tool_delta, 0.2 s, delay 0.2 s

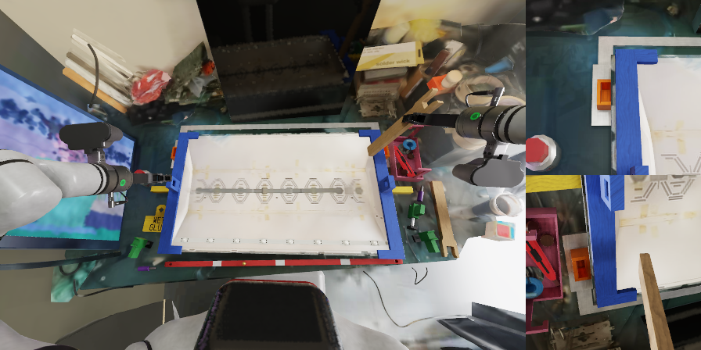R 337 477 315, -16 79 59, -97 -22 3, 14. L -326 546 201, 1 94 34, 100 0 -3, 53. Camera 750, -6 94 35, 100 6 0

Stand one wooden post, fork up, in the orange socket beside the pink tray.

R483450525520491484486 L498497501501500499499
